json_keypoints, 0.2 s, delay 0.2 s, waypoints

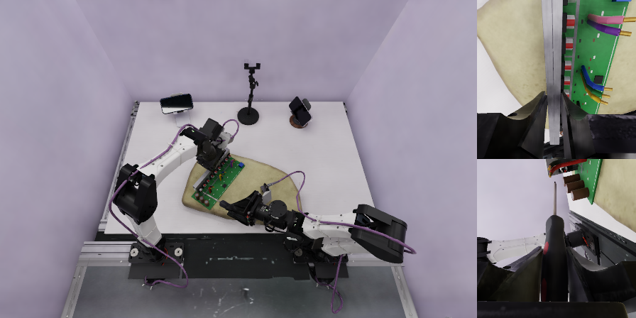R 123 27 142, 44 87 -23, -24 -14 -96, 28. L 308 111 113, 25 -18 -95, -58 -82 1, 16. Camera -157 3 970, 51 0 -86, 0 -100 0
{"right": {"points": [70.0, -76.9, 170.5, 128.9, 30.2, 165.2, 117.4, 23.7, 119.4]}, "left": {"points": [278.4, 132.5, 227.7, 297.4, 96.2, 113.5, 318.3, 125.8, 113.3]}}

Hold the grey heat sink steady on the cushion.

{"right": {"points": [60.9, -66.5, 176.4, 117.4, 37.3, 153.2, 114.0, 32.9, 133.9]}, "left": {"points": [269.4, 133.0, 209.6, 281.8, 108.7, 92.3, 293.2, 125.2, 91.8]}}
